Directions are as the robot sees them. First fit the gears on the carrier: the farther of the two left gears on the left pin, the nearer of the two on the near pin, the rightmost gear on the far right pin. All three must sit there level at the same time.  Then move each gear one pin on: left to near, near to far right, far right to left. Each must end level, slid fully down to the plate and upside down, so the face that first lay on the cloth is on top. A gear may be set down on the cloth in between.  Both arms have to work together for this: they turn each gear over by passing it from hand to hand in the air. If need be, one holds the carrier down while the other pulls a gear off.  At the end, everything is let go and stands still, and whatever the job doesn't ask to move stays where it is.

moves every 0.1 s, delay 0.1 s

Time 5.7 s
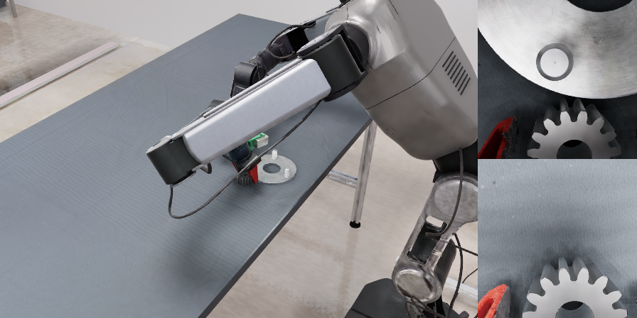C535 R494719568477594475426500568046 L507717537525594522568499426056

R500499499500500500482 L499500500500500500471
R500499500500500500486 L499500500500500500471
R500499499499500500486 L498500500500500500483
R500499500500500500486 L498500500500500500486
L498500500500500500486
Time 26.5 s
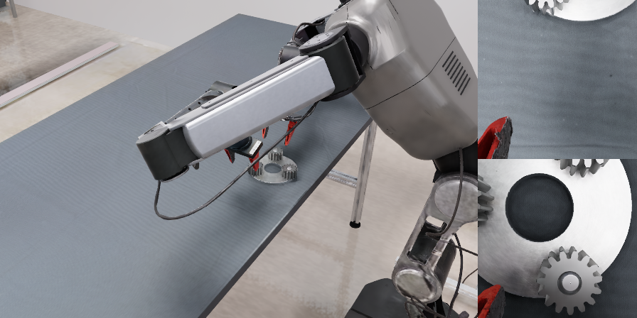C535 R526705562481594471416500554062 L504696522518594528584500446062

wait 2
R499511500
R499522499
R501527498500500499494
R502525498499500499494
R501517499
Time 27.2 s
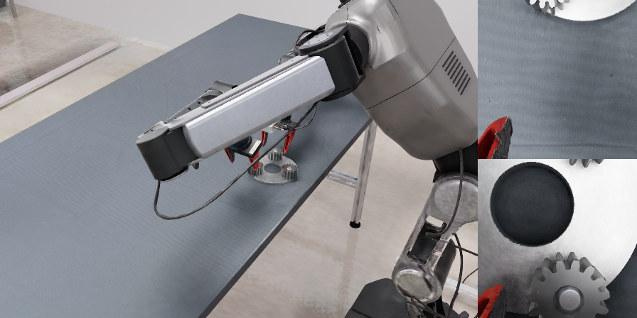C535 R525714562481594471415499553058 L504696522518594528584500446062

R501512500
R500505500
hold
R500499500500501500470
R500499500500501500470
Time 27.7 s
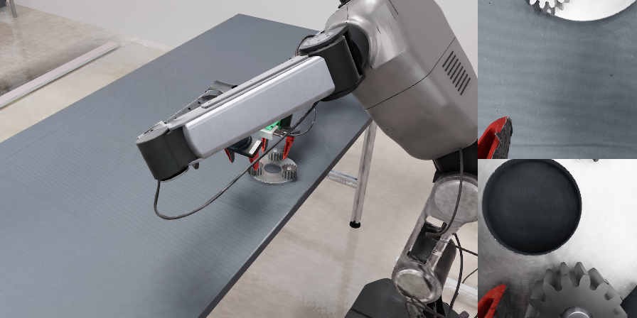C535 R525717562482594471415500553044 L504696522518594528584500446062

R500499500500500500482
R500499501500500500486
R500499500499500500486
R499499501500500500486
R499496501 L498497504496501495500
R500494500 L496493508491502490500
R499488500 L488486520485503482500
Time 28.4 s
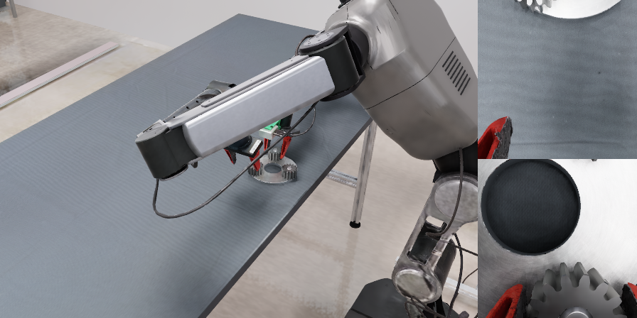C535 R525716562482594471416500554042 L504694522531593518583483446062

R499483500 L487480528480505475500
R499479500 L483477535482504471500
R498477500 L487476537486503467500
R494472499498502506490 L489478534490499464500
R490467499496505511490 L490480533493496463500
